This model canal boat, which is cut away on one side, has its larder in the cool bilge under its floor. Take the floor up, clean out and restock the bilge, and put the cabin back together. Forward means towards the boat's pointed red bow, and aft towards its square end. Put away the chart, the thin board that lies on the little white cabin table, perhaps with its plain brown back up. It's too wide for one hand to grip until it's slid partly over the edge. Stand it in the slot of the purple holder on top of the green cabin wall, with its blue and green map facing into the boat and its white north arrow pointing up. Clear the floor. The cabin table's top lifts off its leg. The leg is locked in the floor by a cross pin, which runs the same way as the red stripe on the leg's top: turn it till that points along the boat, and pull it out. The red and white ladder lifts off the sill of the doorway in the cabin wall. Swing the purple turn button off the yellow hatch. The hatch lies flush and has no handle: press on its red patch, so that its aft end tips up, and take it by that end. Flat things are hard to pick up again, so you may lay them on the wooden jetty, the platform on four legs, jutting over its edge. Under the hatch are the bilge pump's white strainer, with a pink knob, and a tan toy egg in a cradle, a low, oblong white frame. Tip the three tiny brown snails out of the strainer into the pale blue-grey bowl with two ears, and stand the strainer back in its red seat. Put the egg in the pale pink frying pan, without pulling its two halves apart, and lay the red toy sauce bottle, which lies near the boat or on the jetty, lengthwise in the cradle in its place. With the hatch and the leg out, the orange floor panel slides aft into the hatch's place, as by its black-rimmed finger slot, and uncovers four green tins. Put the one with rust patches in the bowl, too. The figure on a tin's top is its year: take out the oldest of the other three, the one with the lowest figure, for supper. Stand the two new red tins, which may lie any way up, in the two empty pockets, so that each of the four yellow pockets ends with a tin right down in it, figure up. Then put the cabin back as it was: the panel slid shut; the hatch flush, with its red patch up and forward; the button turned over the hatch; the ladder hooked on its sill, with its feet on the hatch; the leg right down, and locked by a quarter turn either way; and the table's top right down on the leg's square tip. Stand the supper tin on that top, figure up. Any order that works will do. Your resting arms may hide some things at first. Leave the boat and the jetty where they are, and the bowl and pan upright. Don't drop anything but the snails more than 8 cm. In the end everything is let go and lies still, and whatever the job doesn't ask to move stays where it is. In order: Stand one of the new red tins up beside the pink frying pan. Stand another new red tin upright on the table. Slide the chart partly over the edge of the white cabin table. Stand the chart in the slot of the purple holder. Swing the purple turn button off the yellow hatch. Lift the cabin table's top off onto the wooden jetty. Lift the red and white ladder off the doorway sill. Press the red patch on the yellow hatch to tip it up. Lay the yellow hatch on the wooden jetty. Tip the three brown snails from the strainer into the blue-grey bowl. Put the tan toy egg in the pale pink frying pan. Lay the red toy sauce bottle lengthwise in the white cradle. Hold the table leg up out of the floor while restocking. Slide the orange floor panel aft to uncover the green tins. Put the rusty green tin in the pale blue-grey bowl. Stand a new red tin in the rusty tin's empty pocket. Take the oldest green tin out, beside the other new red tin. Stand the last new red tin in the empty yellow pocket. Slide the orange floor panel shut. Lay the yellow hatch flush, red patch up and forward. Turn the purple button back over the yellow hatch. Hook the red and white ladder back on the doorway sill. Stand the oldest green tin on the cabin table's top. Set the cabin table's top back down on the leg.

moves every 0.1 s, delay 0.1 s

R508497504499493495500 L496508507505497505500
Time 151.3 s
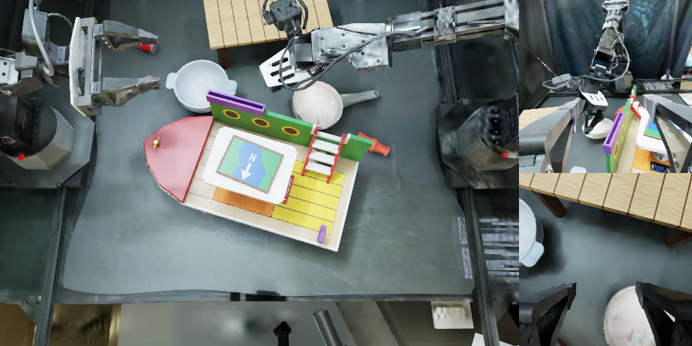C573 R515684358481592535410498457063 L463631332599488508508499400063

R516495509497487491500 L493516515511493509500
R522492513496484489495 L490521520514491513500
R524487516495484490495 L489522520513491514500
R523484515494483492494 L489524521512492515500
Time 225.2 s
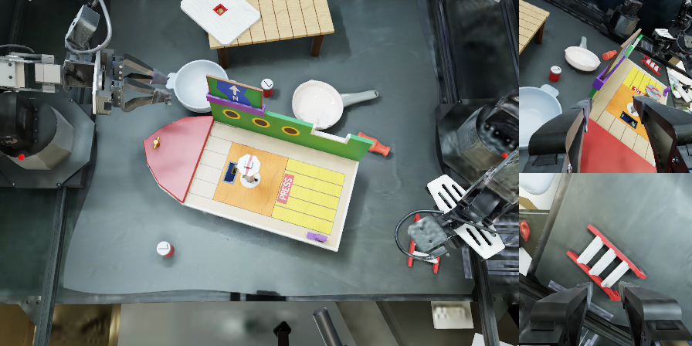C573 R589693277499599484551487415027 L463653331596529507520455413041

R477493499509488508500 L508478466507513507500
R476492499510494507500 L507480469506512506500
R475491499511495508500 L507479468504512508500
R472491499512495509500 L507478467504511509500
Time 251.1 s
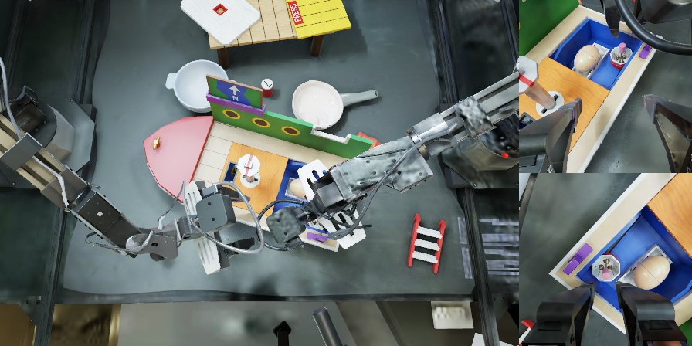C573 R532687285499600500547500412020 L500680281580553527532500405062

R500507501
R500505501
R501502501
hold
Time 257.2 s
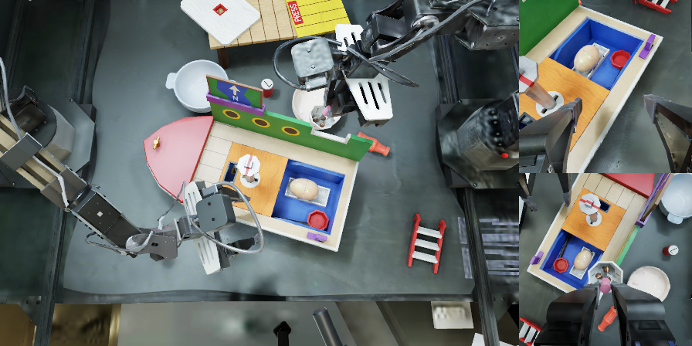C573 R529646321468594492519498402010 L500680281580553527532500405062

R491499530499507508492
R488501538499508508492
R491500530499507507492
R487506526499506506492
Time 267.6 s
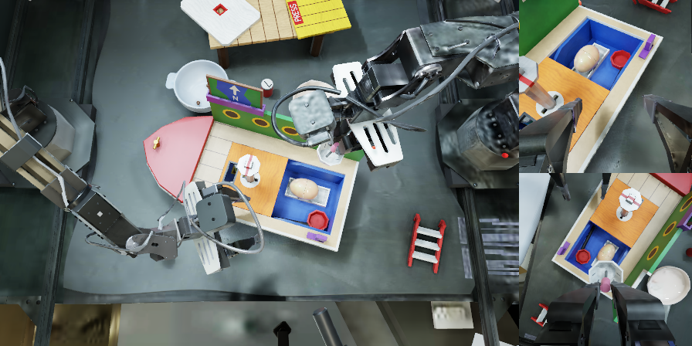C573 R531647302479598492530498405010 L500680281580553527532500405062

R496519472503495493492
R496525480503495493492
R496534485504495493492
R497543484505494492492
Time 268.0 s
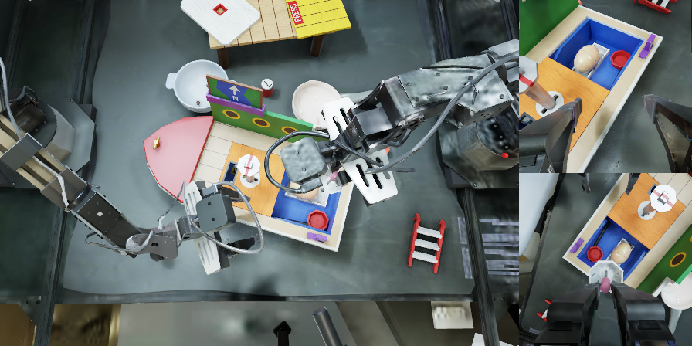C573 R532653293487599494536499407010 L500680281580553527532500405062

R498535488504496493492
R500538493503496493492
R501544496503495492492
R501551497503494491492
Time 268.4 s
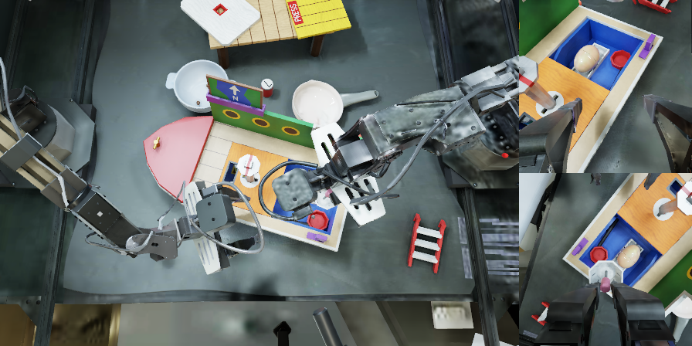C573 R531663289492600497541500409010 L500680281580553527532500405062

R501540496503495493492
R502539497502497494492
R502539497502498495492
R502539498502498496492
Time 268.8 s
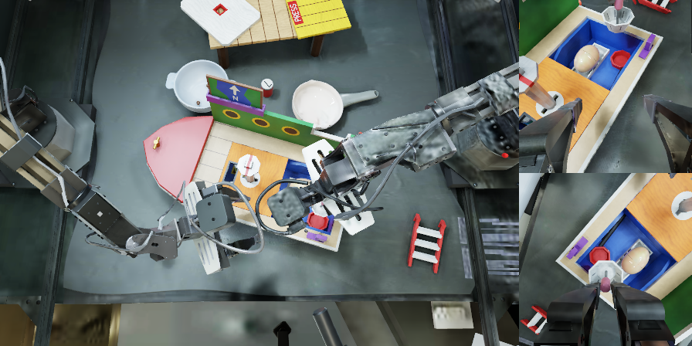C573 R531675288497600498545500411010 L500680281580553527532500405062

R502535498501498496492
R502531499501498497492
R502528499501499497492
R503525499501500497492
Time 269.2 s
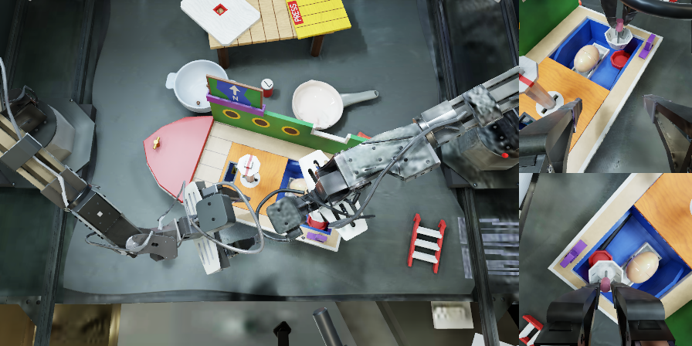C573 R531683287497600499546500411010 L500680281580553527532500405062

R503520499501499497492
R503519500501499496492
R503518500501500496492
R503519499501500496492
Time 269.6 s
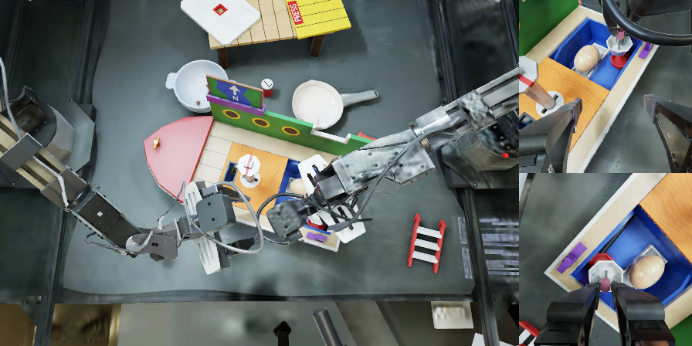C573 R531687287497600498546500411010 L500680281580553527532500405062

R503519499501500497492
R503518498501500497492
R503515499501500497492
R503512500501500497492
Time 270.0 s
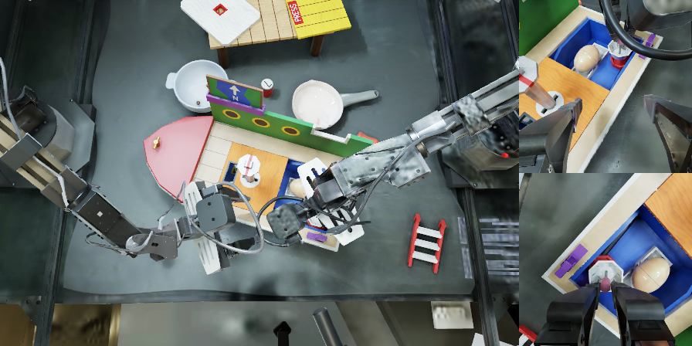C573 R532690286497600498546500411010 L500680281580553527532500405062

R503511501502500496492
R503510501502500496492
R503509501501500497492
R500505500
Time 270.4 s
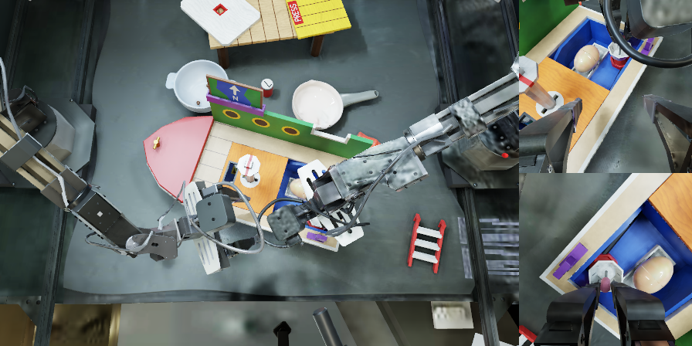C573 R532691286499600499546500411010 L500680281580553527532500405062

R500503500
R500502500
hold
hold
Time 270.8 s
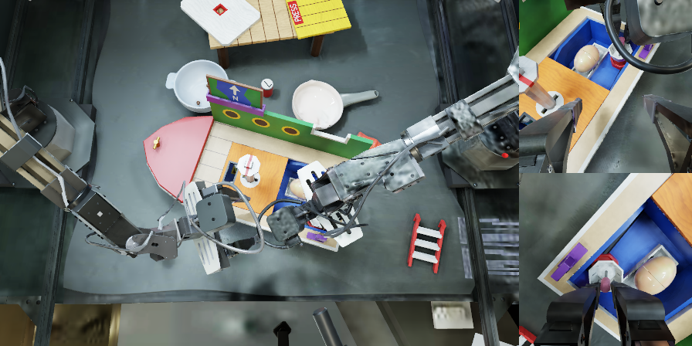C573 R533692286500600499546499411010 L500680281580553527532500405062

hold
R500502499
R500504498
R500506497
R501507498
R502508498
R503510499
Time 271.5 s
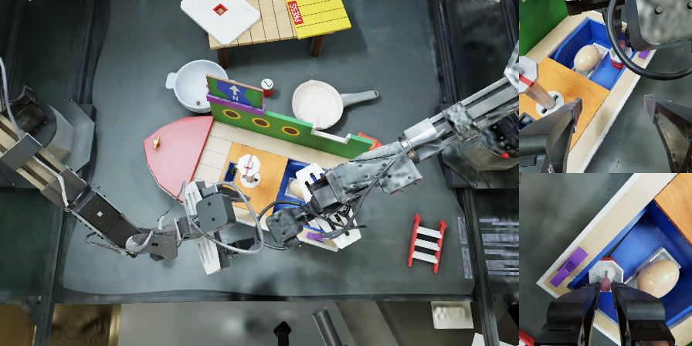C573 R532694285500600499546499411010 L500680281580553527532500405062

R503507499
R503505501
R502504500
R502503501
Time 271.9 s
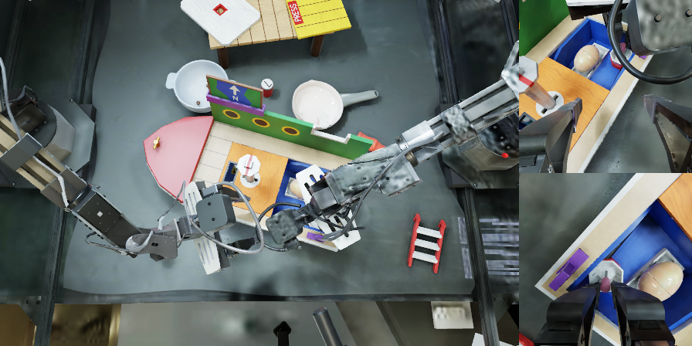C573 R532695285500600499546499411010 L500680281580553527532500405062

R502503501
R502503501
R502502500
hold
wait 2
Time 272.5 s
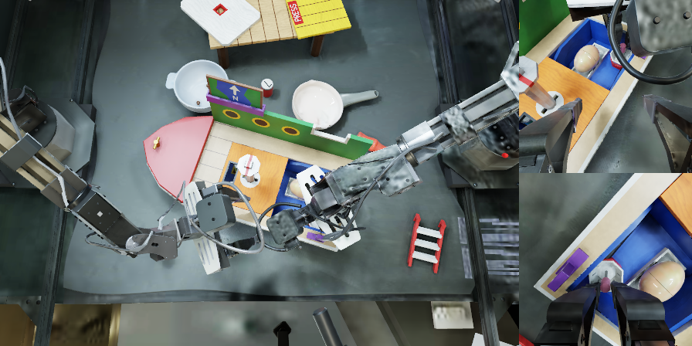C573 R532696285500600499546499411010 L500680281580553527532500405062

R501501500501500500514
R501501500501500500509
R501501500500499499506
hold
hold
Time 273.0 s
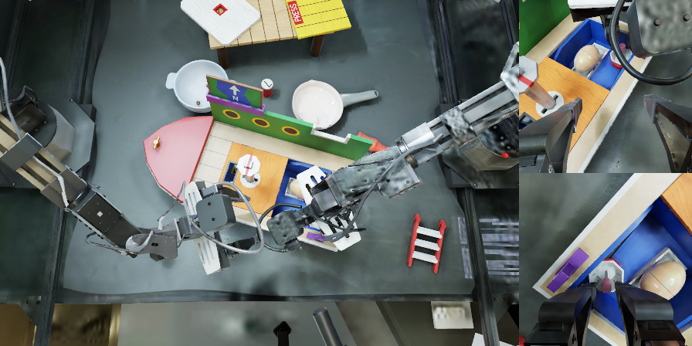C573 R533696285500600500546500411018 L500680281580553527532500405062

hold
R499486502
R498473504
R490465512504494499532
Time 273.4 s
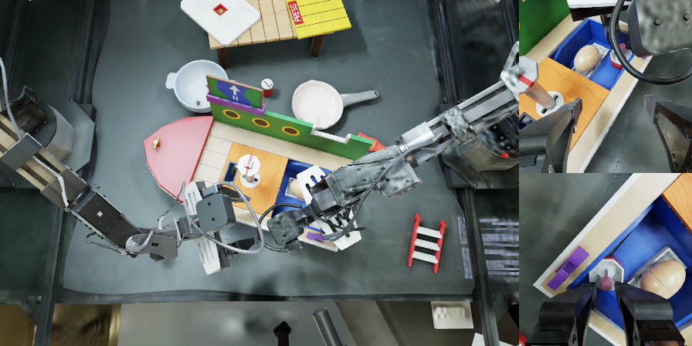C573 R533695286502600500547499412018 L500680281580553527532500405062

R482460519506487498532
R478469524508485496521
R478481527510486493505
R480495525510487490500
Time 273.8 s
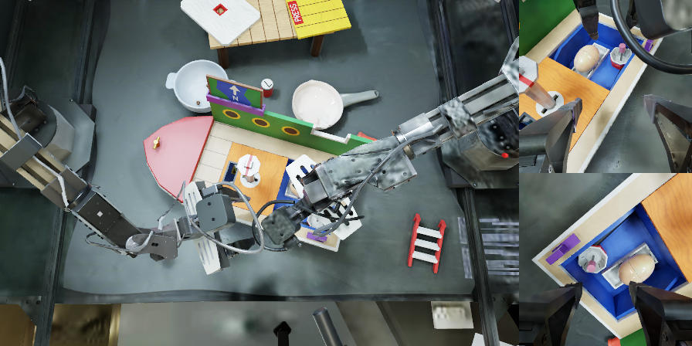C573 R530686291507599509561503420050 L500680281580553527532500405062

R483502522509489489500
R486503517507493492500
R490499511500474492500
R493496506493454490500
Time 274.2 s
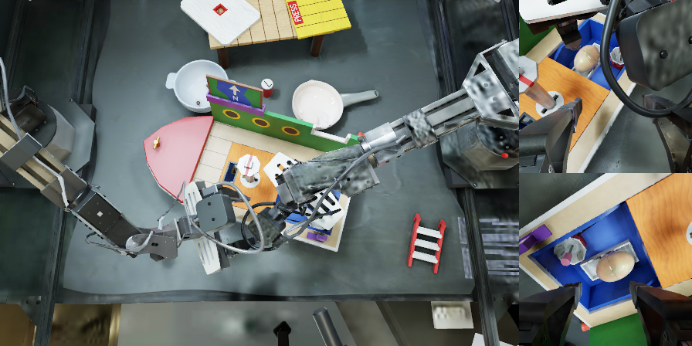C573 R526687297518596521574501433051 L500680281580553527532500405062

R494495503489443489500
R495496502488442488500
R496496502488441488500
R497496502488441488500
